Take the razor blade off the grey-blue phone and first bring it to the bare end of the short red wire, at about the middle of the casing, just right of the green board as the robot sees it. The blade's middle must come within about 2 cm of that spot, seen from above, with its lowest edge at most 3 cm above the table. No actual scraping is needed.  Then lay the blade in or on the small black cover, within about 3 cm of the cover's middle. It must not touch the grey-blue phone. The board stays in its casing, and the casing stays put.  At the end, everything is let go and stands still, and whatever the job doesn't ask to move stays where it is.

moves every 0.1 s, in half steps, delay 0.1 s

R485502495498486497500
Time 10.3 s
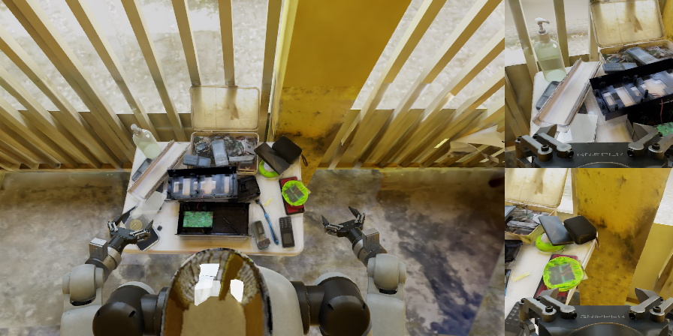C567 R571771325477557579596502527102e570725179 L398769318521563575596500473102e403718171

R472504488497472495500
R459508480496454489460
R449512476494444485460e618440534
R438514473492434482460e634436557
R430516466492428482460
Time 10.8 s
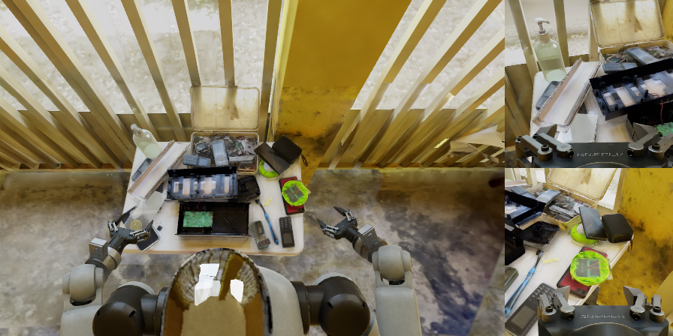C567 R560771322456561565581496559068e588717186 L398769318521563575596500473102e403718171

R430516466492426482470
R432514470492426482482
R431512473494426481494
R431512473494426481500
R432516470494424481500
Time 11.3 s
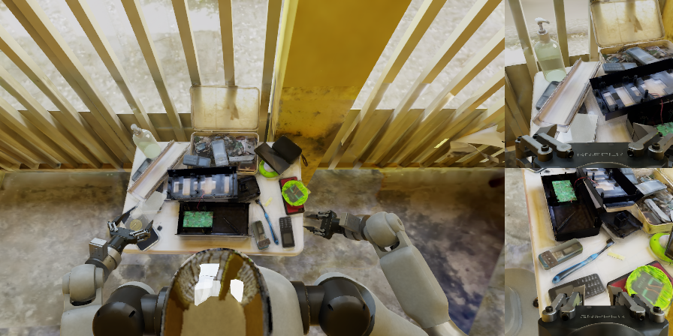C567 R540774315436573524528492596032e616701215 L398769318521563575596500473102e403718171

R436520470494424481500
R446534471494438481500
R448548465493442479500e428284809
R438564460491460484500e417400734
R436564465494482494500
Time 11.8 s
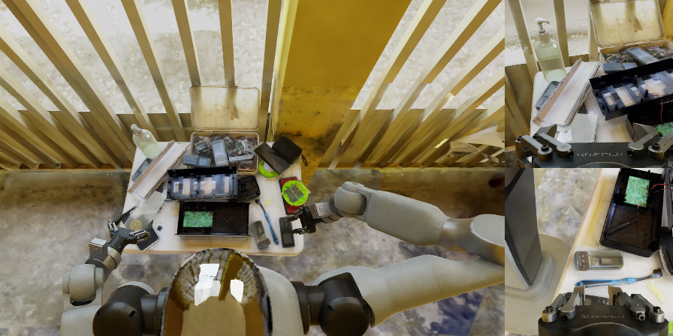C567 R523780310443581491477495597031e623660273 L398769318521563575596500473102e403718171

R456560472
R465554483
R475546489
R481538490
R487526494
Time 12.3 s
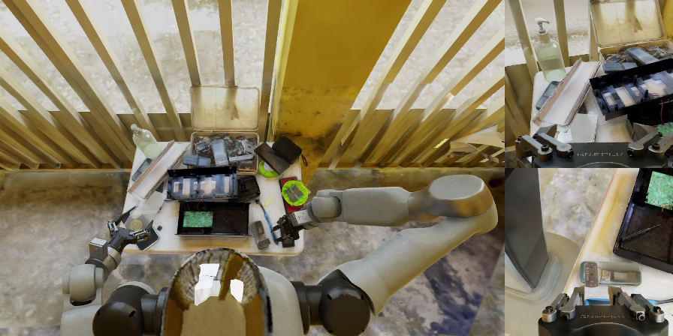C567 R513793305444582486472497596031e612663295 L398769318521563575596500473102e403718171

R491518496
R496510500
R498506501
hold
hold
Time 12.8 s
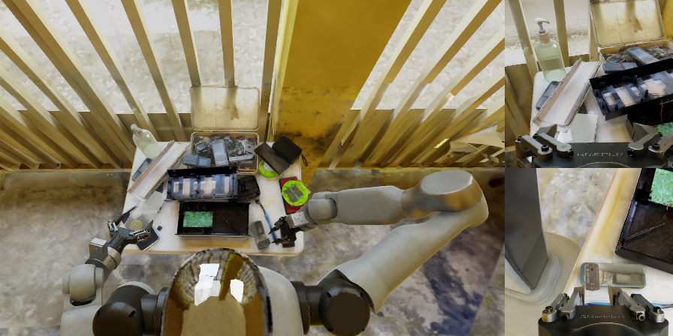C567 R511796304444582486472497596031e610665299 L398769318521563575596500473102e403718171

hold
R496508498
R492516493
R490520490
R491520492500498500500
R494518494
R498518497
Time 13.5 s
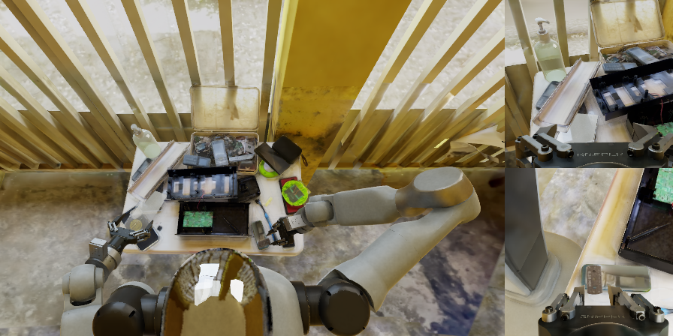C567 R509800303444582486472497596031e608668302 L398769318521563575596500473102e403718171

R499516498
R499514498
R500512500
R500512500
R500510500
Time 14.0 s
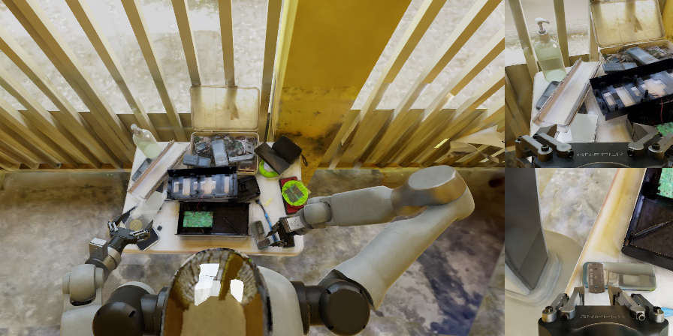C567 R509803303444582486472497596031e607670304 L398769318521563575596500473102e403718171

R500506500
R502506499499498498488
R502504499499498498488
R503504498499500498491
R505506493
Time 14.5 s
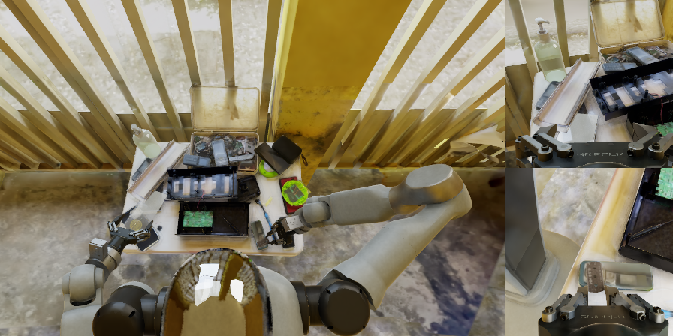C567 R508803304444582486471496596023e606670305 L398769318521563575596500473102e403718171

R505504493
R505504493
R506492494499500498506
R506480494
R496454500
R486436508
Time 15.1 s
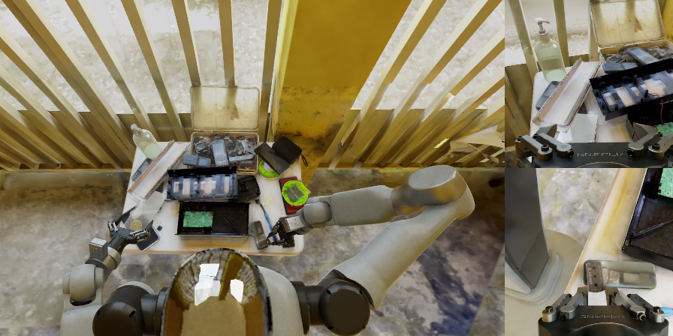C567 R509800303445583485471498596023e607668303 L398769318521563575596500473102e403718171

R481438511
R479446512
R486468508
R492486507
hold
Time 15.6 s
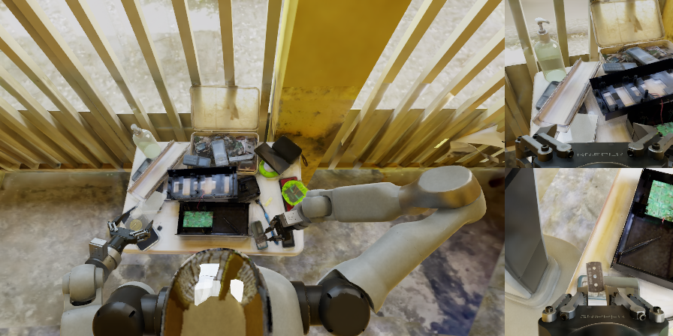C567 R506790304445582486471497596023e607662302 L398769318521563575596500473102e403718171

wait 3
R479488512502488499500
R462480522503478498500
R434474545507464496500
R416476555509454495500
R404482566512450493500
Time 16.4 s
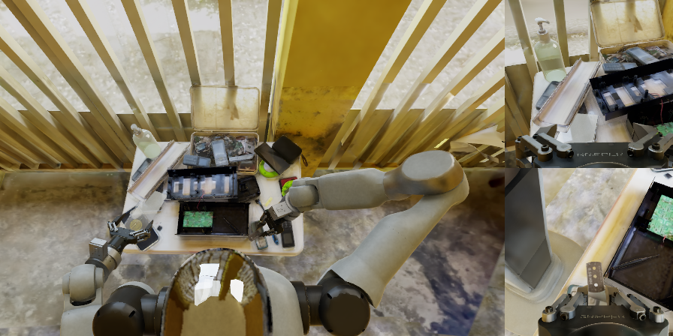C567 R497786309450584477454497589023e596659311 L398769318521563575596500473102e403718171

R406490565510452494500
R406498565510452494500e369508566
R408506569510452494500
R404526562509454495500
R408544557509454492500
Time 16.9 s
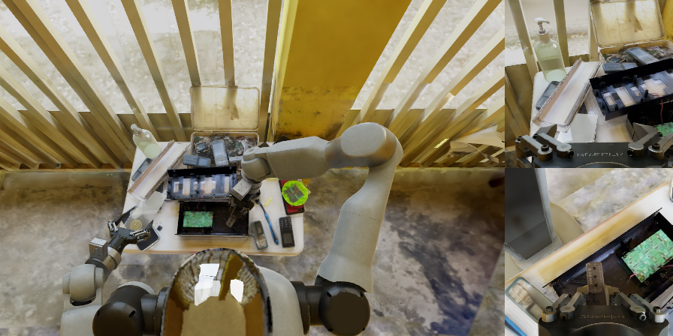C567 R474785323468588466420494560023e565659328 L398769318521563575596500473102e403718171

R428558539508460493500e398580526
R443560526507464496500e427588517
R463554507503476498500
R471542503503482498500
R487528501502488499500e482540501
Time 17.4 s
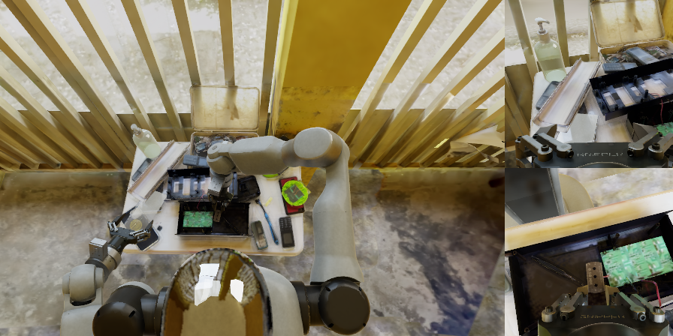C567 R459797329484592464405496531023e542673334 L398769318521563575596500473102e403718171

R494520501501492497500e498540501
R494510497
R496504500
hold
hold
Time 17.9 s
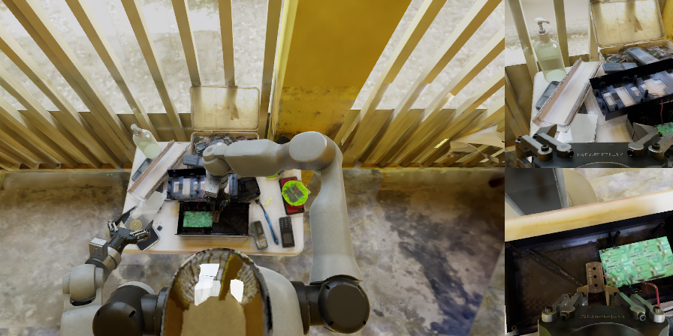C567 R458801329487592463404497527023e541678334 L398769318521563575596500473102e403718171

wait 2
R506478499498504501500
R512454498497510502500
R533424513493516504500
R550406522491520505500e596462491
R572428549493522504500e605478486
R580456563492522507500
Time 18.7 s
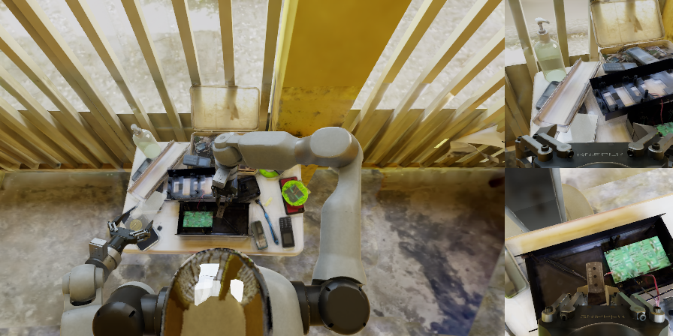C567 R465786332480590460407496538023e553673333 L398769318521563575596500473102e403718171

R588484574491522505500
R592498583491524505500
R582518587490524503500
R578534587490524503500
R541554571492522502500e489532504
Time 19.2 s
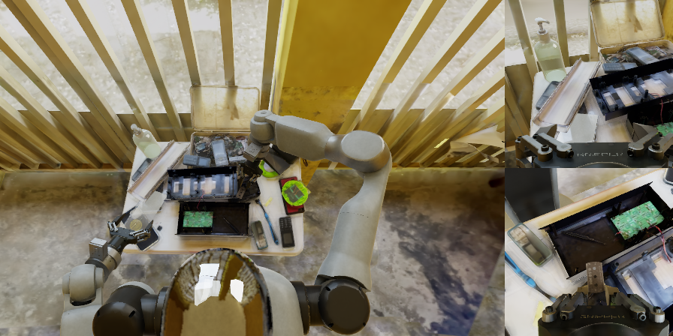C567 R485784350469585458416496554023e569675329 L398769318521563575596500473102e403718171

R513568555494520501500e468538509
R495562528496512500500
R492550514497510502500
R495532507498508501500
R497520502
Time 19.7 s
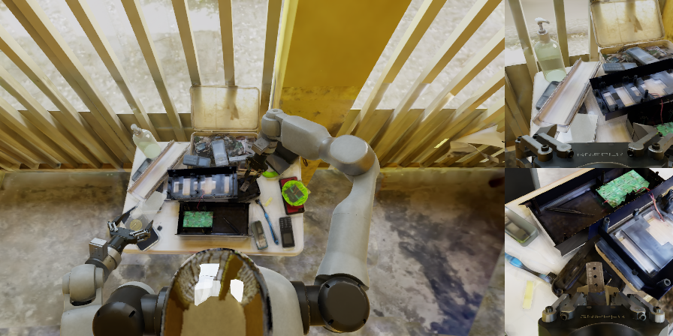C567 R488797360462582458423497564023e565684331 L398769318521563575596500473102e403718171

R497508502e490494503
Re490492503
hold
R502500503
R502500503
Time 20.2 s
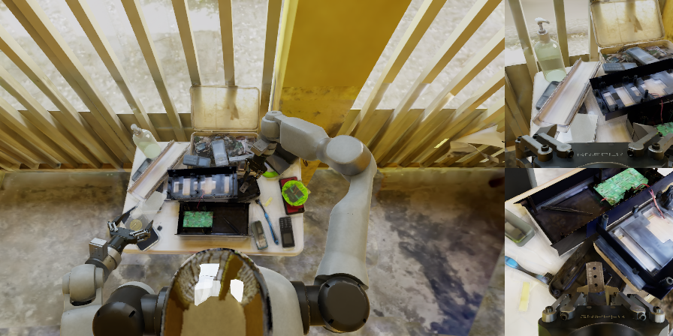C567 R488799360461582458424498565023e563685331 L398769318521563575596500473102e403718171

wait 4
R500500500500500500514
R500500500500500500510
R500500500500500500507
hold
hold
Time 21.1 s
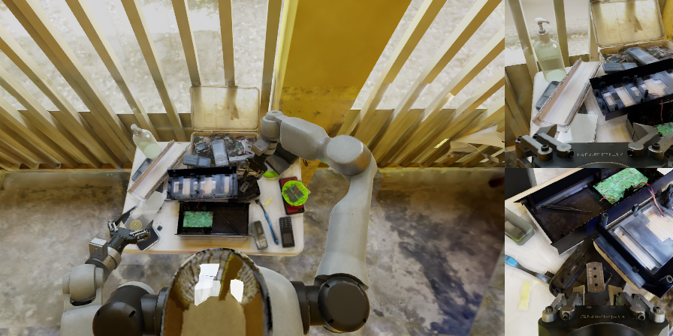C567 R488799360461582458424497565033e563684331 L398769318521563575596500473102e403718171

hold
R500488500
R500478500
R505456504
R509442508
R514434517
R515436519
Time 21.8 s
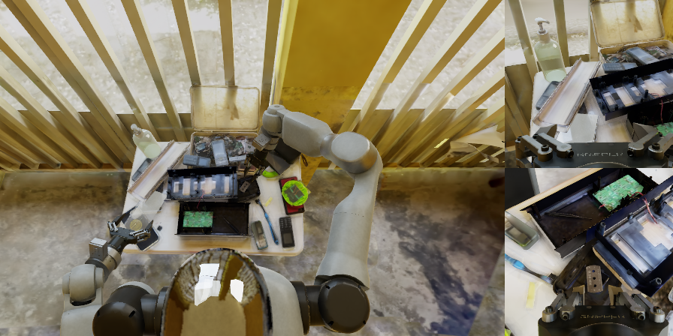C567 R489790361461582458424498565033e565679331 L398769318521563575596500473102e403718171

R513446515
R510456513e502466499
R505476504e497476499
R505494501
R501502495
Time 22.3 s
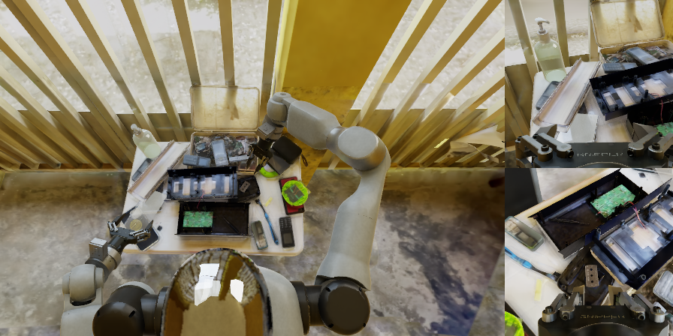C567 R492780365461582459425497566033e567672330 L398769318521563575596500473102e403718171

R500502496
R500502496
hold
hold
hold
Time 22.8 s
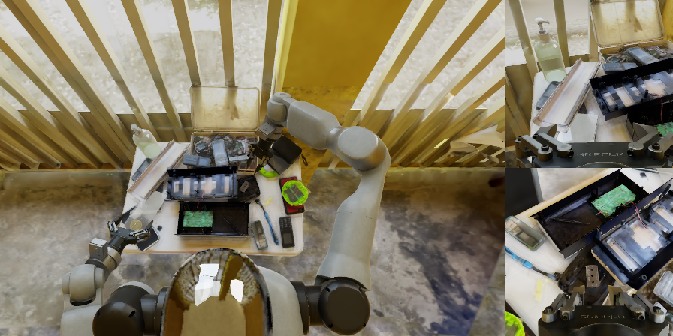C567 R492780365461582459424497565033e567672330 L398769318521563575596500473102e403718171

hold
hold
hold
hold
hold
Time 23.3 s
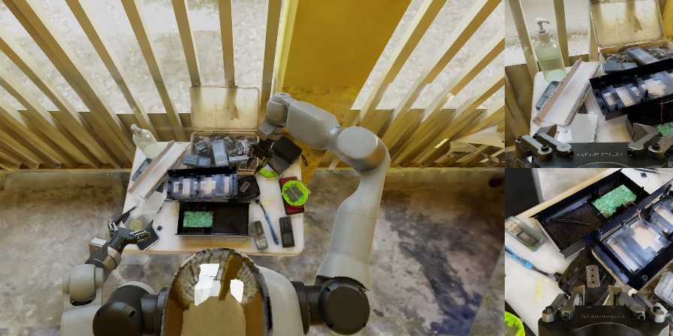C567 R492780365461582459424497565033e567672330 L398769318521563575596500473102e403718171

hold
hold
hold
hold
hold
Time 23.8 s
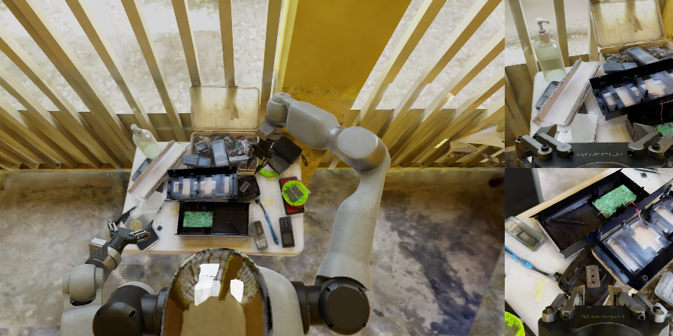C567 R492780365461582459424497565033e567672330 L398769318521563575596500473102e403718171

done
